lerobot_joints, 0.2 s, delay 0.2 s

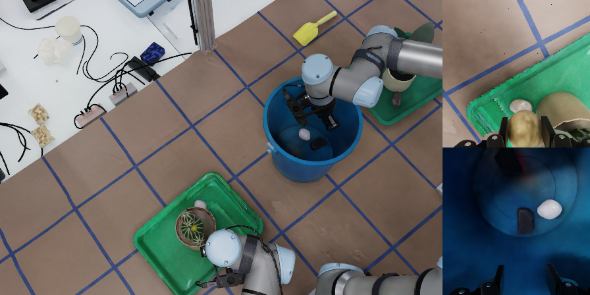R joints 114 -71 88 -96 -97 -53, 476 -56 175, -14 -18 -97, 97 -23 -10, 48. L joints -54 -67 -134 -66 80 -116, 358 414 170, 13 -11 -99, 47 88 -4, 38. Camera 158 520 1454, 32 -20 -93, -61 -79 -4
{"right_j1.pos": 113.5, "right_j2.pos": -70.9, "right_j3.pos": 88.4, "right_j4.pos": -96.4, "right_j5.pos": -96.6, "right_j6.pos": -52.8, "right_grip.pos": 54, "left_j1.pos": -53.7, "left_j2.pos": -67.2, "left_j3.pos": -133.8, "left_j4.pos": -66.0, "left_j5.pos": 80.3, "left_j6.pos": -116.2, "left_grip.pos": 43}

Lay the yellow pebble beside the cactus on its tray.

{"right_j1.pos": 113.7, "right_j2.pos": -69.7, "right_j3.pos": 90.5, "right_j4.pos": -99.8, "right_j5.pos": -96.6, "right_j6.pos": -52.6, "right_grip.pos": 53, "left_j1.pos": -48.4, "left_j2.pos": -69.7, "left_j3.pos": -136.1, "left_j4.pos": -61.9, "left_j5.pos": 78.3, "left_j6.pos": -103.3, "left_grip.pos": 0}
